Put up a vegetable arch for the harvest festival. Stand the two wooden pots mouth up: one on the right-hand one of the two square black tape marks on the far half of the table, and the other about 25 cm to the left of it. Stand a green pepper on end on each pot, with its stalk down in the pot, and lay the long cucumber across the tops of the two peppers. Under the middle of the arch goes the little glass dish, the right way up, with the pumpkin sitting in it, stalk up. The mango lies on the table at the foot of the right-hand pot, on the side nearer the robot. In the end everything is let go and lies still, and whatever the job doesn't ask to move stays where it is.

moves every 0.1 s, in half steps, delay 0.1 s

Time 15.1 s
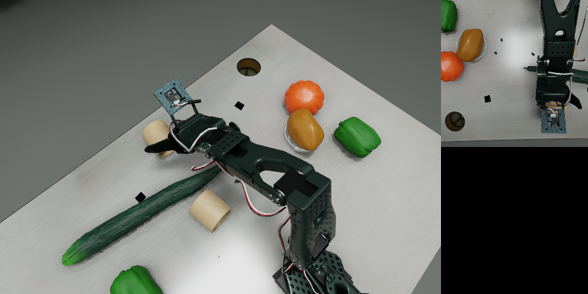C563 R485622320449566555577505564076

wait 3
R487522505501498501500
R472542510503496503500
R472548510
R478538509
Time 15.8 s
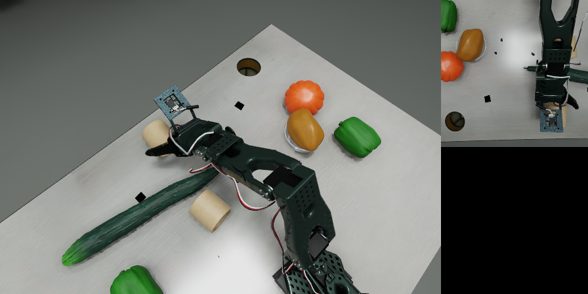C563 R482630322449567555576505564076

R483530506501496501500
R487522505
R490508502501498501495
R493500499501498501495
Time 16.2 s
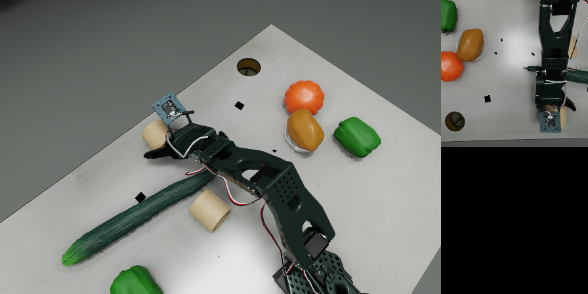C563 R481636323449567554576505564075

R493496499501498501493
R494496497501498501493
R494496497501498501493
R494498497501498501493
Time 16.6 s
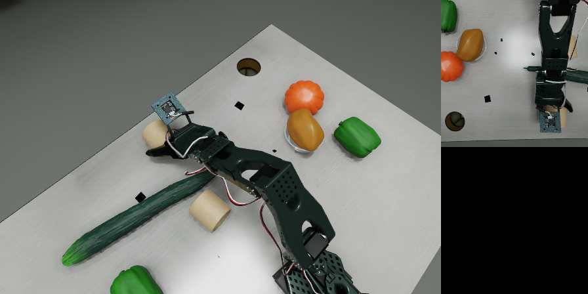C563 R480636323449567554576505565066

R496498499501498501493
R500498500500498500493
R500498500500500500493
R500498500500500500495
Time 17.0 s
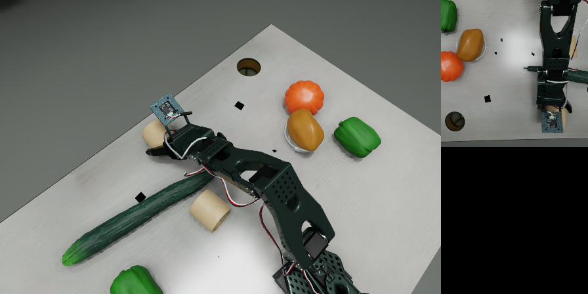C563 R480635323448566554575505565062

R500500500500500500495
R500484500499500499507
R501466499
R501448499
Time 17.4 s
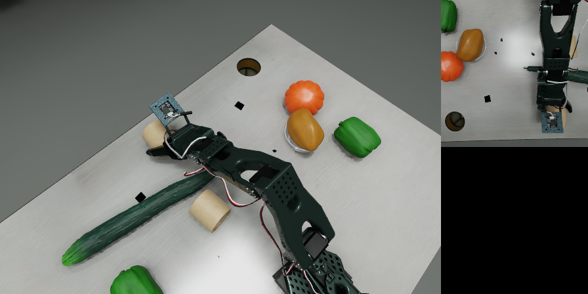C563 R480634323449568553576505565062

R500436500
R500462500
R500488500
hold
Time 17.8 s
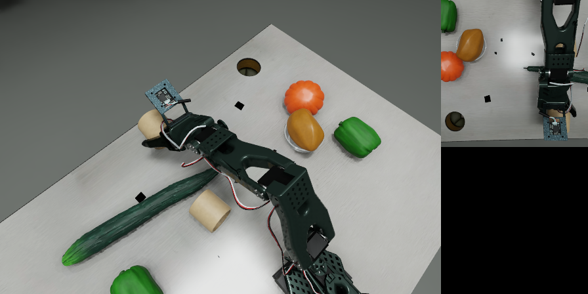C563 R480626323449567554575505565062

hold
R500496500
R500496500
hold
R506500508495510506500
R512502517488520510500
R512502517484526515500
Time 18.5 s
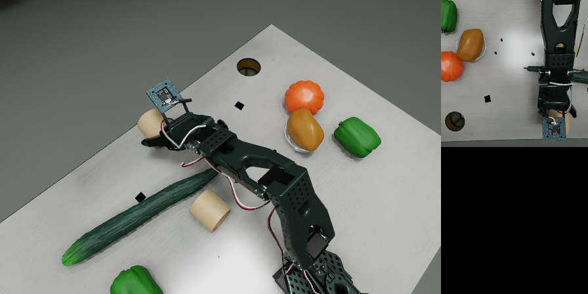C563 R481626323450568554579511560062

R513498518482528519500
R512496517482528519500
R512496517482528519500
R512496517482528519500
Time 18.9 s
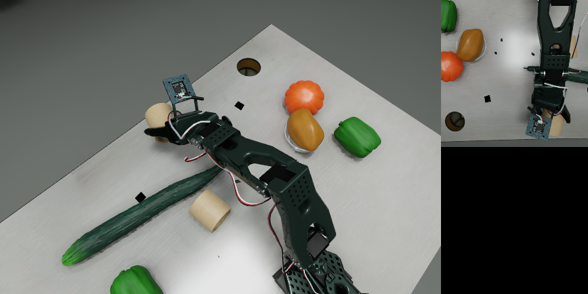C563 R483626326452568555587529539062

R513500515482528519500
R513498515482528519500
R513498515482528519500
R512498517484528520500
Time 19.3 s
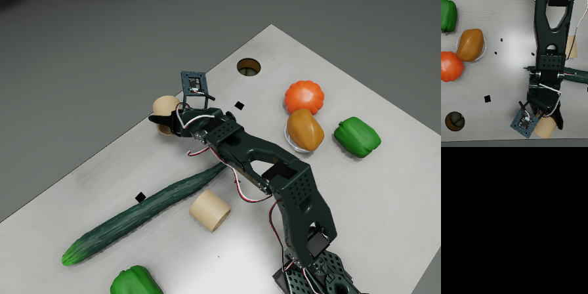C563 R485625329455569556588545515062

R513498515484528520500
R515498516484530520500
R515498516485528519500
R516498515484528518500
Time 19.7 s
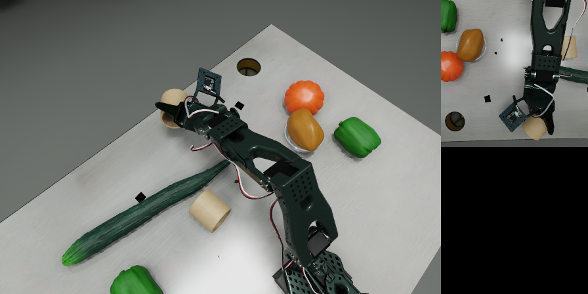C563 R488625331457570557581558491062

R515498514482530519500
R513496515487530520500
R515498514487528520500
R516498515485530519500
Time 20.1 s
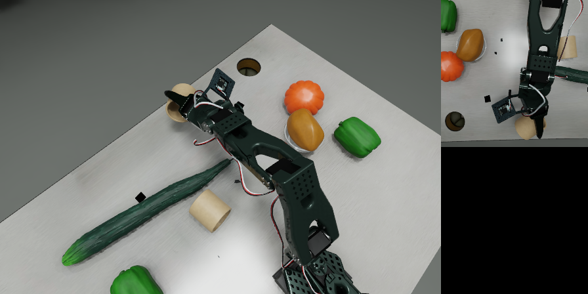C563 R491625334459571558567566467062

R516500515485530519500
R516498515487530520500
R516498512485530519500
R516498512487530520500
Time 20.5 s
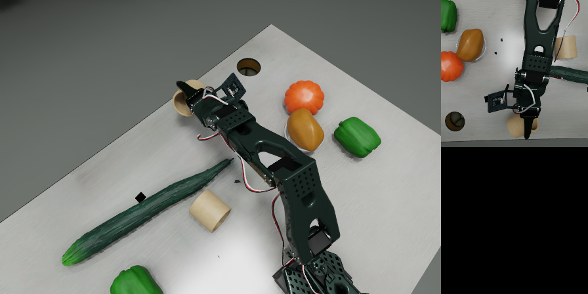C563 R494624336462572558548569446062

R518498513487530520500
R518498513487530520500
R518498513487530520500
R516500512487530520500
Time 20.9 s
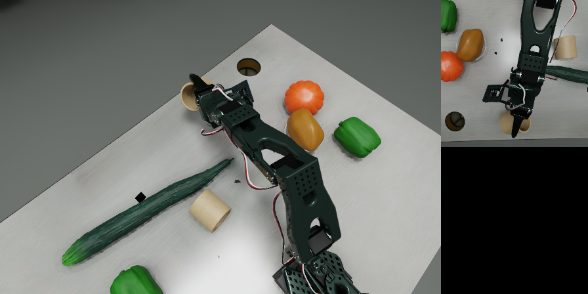C563 R497624338465573559523568430062

R516498512487530520500
R519498512488530519500
R519500512488530519500
R517500511487530520500
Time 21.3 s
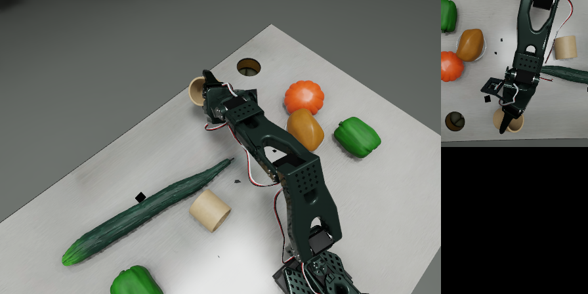C563 R500624340467574559497562421062

R517500511489530520500
R517500511489530520500
R517500511489530520500
R520500511489530520500
